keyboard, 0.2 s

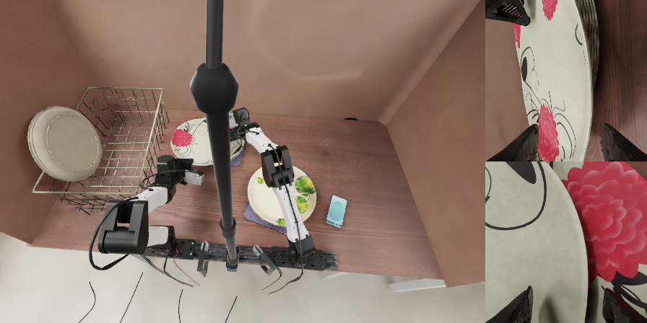R -47 910 754, -42 74 52, 86 14 50, 44. L -207 861 537, 30 53 79, -16 85 -50, 43. Camera 964, 2 84 54, 100 -2 0

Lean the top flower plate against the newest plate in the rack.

R> d30 r17 s14 x1 L> f1 x1
